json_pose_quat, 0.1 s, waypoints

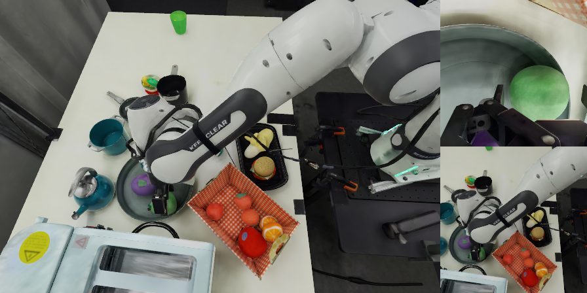R 718 186 48, -3 41 -91, -2 91 41, 88. Camera 551 340 746, 2 -45 -89, -100 -5 0
{"arm": {"position": [0.718, 0.186, 0.048], "rotation": [0.010, 0.015, -0.977, -0.211], "gripper": 0.088}}

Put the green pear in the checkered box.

{"arm": {"position": [0.729, 0.189, 0.034], "rotation": [-0.005, 0.011, -0.978, -0.207], "gripper": 0.034}}
